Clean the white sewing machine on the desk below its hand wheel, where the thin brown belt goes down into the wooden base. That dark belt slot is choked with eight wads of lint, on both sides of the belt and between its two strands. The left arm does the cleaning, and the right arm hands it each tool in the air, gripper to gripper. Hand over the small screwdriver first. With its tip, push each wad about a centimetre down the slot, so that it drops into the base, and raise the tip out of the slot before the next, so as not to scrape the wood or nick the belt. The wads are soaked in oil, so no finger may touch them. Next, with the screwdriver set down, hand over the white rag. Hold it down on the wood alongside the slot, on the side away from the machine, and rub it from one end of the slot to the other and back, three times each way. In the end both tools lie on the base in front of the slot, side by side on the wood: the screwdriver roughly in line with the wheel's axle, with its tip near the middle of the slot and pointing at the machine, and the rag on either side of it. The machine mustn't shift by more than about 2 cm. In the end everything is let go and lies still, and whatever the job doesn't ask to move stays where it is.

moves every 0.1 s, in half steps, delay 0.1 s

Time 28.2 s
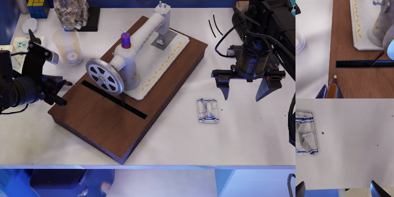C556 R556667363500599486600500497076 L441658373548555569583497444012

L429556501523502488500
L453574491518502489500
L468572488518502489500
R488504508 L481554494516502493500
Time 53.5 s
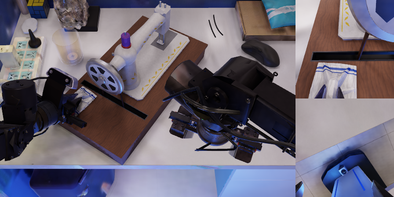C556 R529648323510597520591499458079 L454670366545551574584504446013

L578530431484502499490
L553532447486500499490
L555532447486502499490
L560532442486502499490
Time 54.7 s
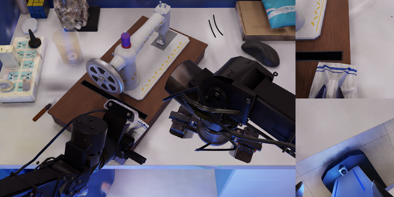C556 R529648323510597520591499458079 L486671345545552573584503446014

L493528484487504502490
L474528499487504502490
L462528505487504502490
L455528510489498506490
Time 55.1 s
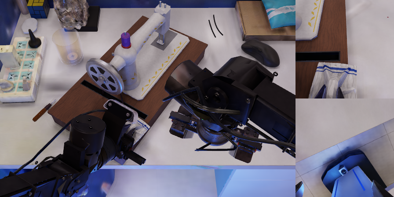C556 R529648323510597520591499458079 L486670345548551571583500444013

L462526507490496508490
L467526504491496506490
L467528504491496506490
L464528506491494506490
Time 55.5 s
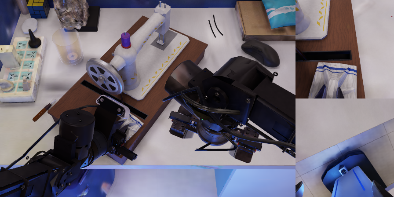C556 R529648323510597520591499458079 L482670348549551570582500443013

L467526504491494506490
L469528502489494506490
L469528502489494506490
L469528502491494506490
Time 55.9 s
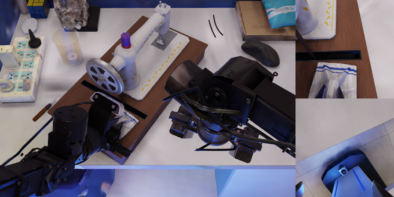C556 R529648323510597520591499458079 L479670350549551570582500443013

L474528499491494506490
L478528498491494506490
L480528496491494506490
L481528494489492506490
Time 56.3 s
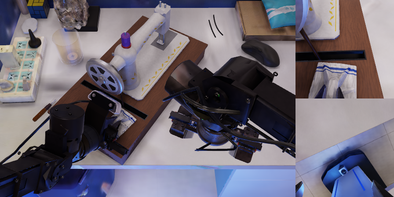C556 R529648323510597520591499458079 L478670350550551570582500442013

L481528494489492506490
L500500500500500500490
hold
hold
L498504500
L498504500
L498504500
L498504500
L498504500
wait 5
L498502498498500500519
L498502498498500500519
L498502500498500500514
L500496502
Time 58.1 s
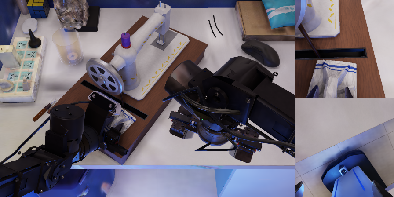C556 R529648323510597520591499458079 L478671350549552570582500442030

L500494500
L500494500
L500496500
L497484495
L494470491
L476454485500500500500
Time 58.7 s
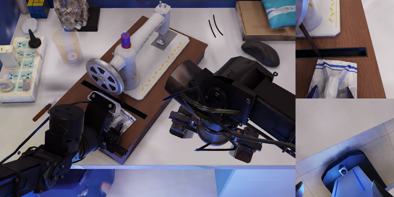C556 R529648323510597520591499458079 L477671350549553569582500442030

L464438487502500500500
L434448504498500502500
L411470520493502505500
L384484531488502508500
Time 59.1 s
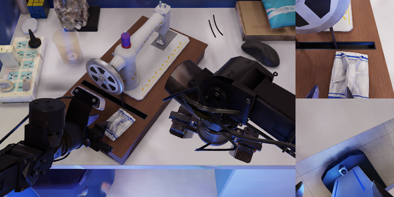C556 R529648323510597520591499458079 L466666349546558568583499445030

L378486532488506510500
L376488534486508512500
L374492531486508512500
L387506528488506508500
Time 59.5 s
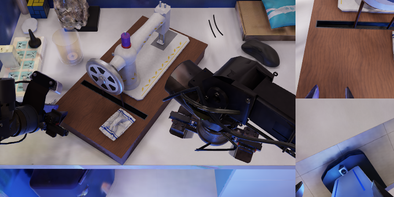C556 R529648323510597520591499458079 L440666356540568561585498447030

L398522524491506506500
L430536515497508504500
L455538512502508500500
L479524512506508499500
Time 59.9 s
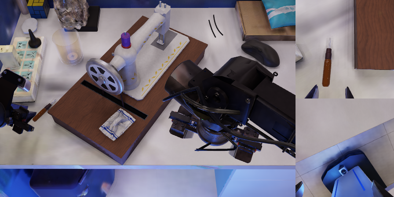C556 R529648323510597520591499458079 L421674359537575555585497447030

L492508513509506498500
L500490512511506498500
L504484511511504498500
L506482509509504498500
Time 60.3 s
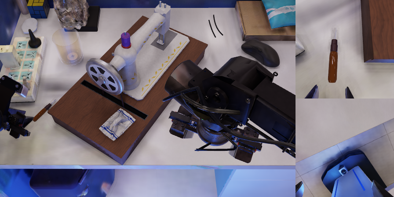C556 R529648323510597520591499458079 L418679359538575554584496446030

L506482509509504498500
L506480509509504498500
L506480509508504500500
L506480509508504500500
L506480509509504498500
L504480509507502497500
L506480509507504497500
L506480509507504497500
L506480509507504497500
L507480507508504500500
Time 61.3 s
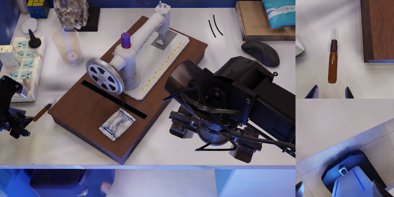C556 R529648323511597520591499458079 L418679359538575554584497445030

L507480507508504500500
L504482509509502498500
L504480509509502498500
L504478509509502498500
L506478509508502500500
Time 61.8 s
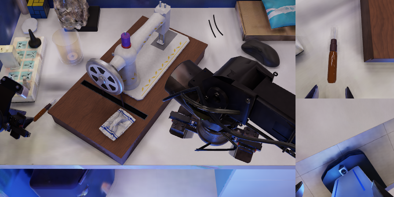C556 R529648323511597520591499458079 L418679359538575554584497445030

L506478509509504498500
L504478511508502500500
L504478509509502498500
L504478509509502498500
L504478511508502500500
L506476511508504500500
L504476511508502500500
L504478509507502497500
L504478509507502497500
L504478509507502497500
L507488516504504501500
L510496520502504502500
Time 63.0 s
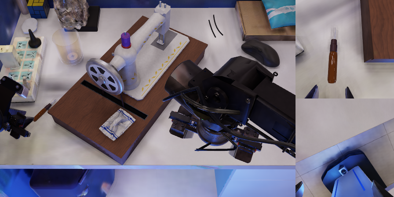C556 R529648323511597520591499458079 L418679360538575554584497445030

L515516529495504507500
L520530536490504510500
L517530530492504509500
L512524521497504506500
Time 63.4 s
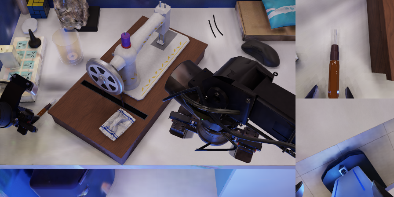C556 R529648323511597520591499458079 L421685363536580548583497444030

L506512513
L502510509
L501508504504502501470
L502506502502502500470
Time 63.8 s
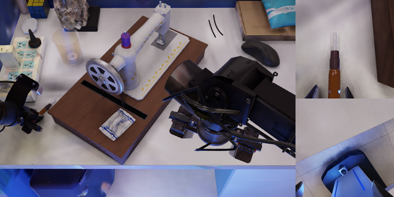C556 R529648323511597520591499458079 L421688366535580548583498444024

L507506495498502500484
L509506494496502499489
L507506493496502499489
L507506493496502499489
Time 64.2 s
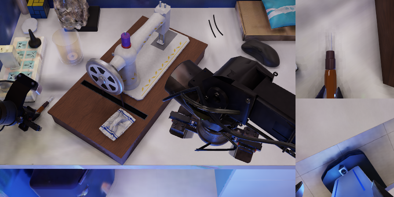C556 R529648323511597520591499458079 L420688367534580549583499444012

L507494493
L509480494
L509446494
L507410497
L514386503
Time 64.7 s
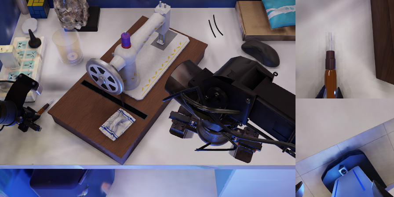C556 R529648323511597520591499458079 L421685365534583545582496444012

L520384504508502500490
L555422488
L582452475
L610474468505500497490
